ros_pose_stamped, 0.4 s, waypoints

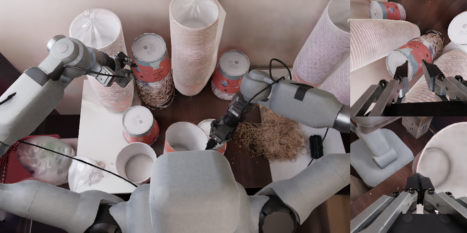R 249 -85 254, -42 50 -76, 64 75 14, 4. L 489 156 438, 40 -39 -83, -54 63 -55, 22. Camera -45 26 1333, 37 0 -93, -4 -100 -1
right_pose: {position: {x: 0.2494, y: -0.0849, z: 0.2540}, orientation: {x: -0.303, y: -0.888, z: -0.179, w: 0.297}}
right_gripper: {position: 0.0037}
left_pose: {position: {x: 0.4890, y: 0.1558, z: 0.4385}, orientation: {x: -0.339, y: 0.895, z: -0.263, w: 0.123}}
left_gripper: {position: 0.0217}

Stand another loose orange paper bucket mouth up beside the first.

right_pose: {position: {x: 0.2249, y: -0.0711, z: 0.1944}, orientation: {x: -0.150, y: -0.974, z: -0.117, w: 0.126}}
right_gripper: {position: 0.0000}
left_pose: {position: {x: 0.4892, y: 0.1558, z: 0.4385}, orientation: {x: -0.339, y: 0.895, z: -0.263, w: 0.123}}
left_gripper: {position: 0.0224}
